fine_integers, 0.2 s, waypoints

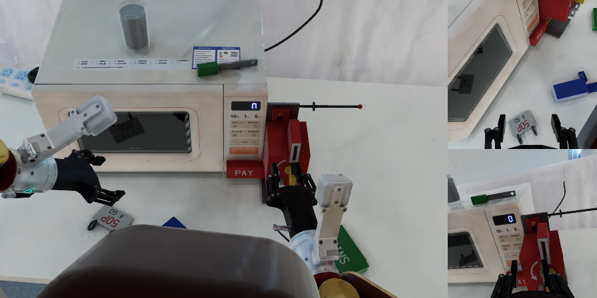R 518 -89 194, 97 24 -4, 22 -96 -18, 34. L 469 220 206, 52 -43 -74, -78 -59 -20, 67. Camera -46 -22 939, 63 5 -78, 8 -100 0
51811,-8852,19381,-20793,-595,-19518,3408,46924,22043,20613,24707,-13394,10589,6721

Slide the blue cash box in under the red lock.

51058,-8473,20002,-21511,-621,-17662,3440,46839,20732,19643,24024,-15423,9644,6738
